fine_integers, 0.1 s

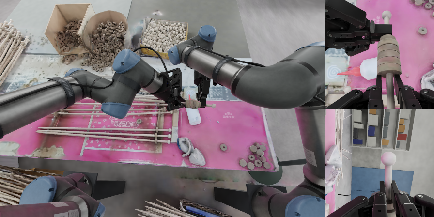R 376 -128 169, -100 1 0, 0 -12 99, 10. L 373 -37 178, 1 -60 -80, -100 -2 0, 20. Camera 71 4 748, 43 6 -90, 7 -100 -4
37555,-12753,16914,12926,-11584,-13014,1012,37263,-3665,17760,18680,-18352,6240,1980

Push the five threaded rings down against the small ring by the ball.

37556,-12783,16918,12924,-11580,-13010,7,37383,-4418,17547,18696,-18349,6244,2036
